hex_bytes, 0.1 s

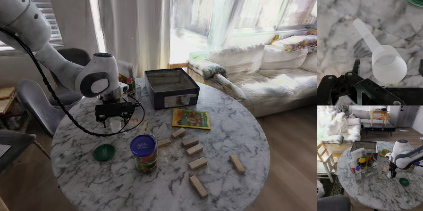R -197 535 588, -1 100 0, -97 -1 -24, 89. Camera 569, 1 58 82, 100 -1 0

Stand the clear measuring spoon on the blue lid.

7F67FC8068017F68030B8
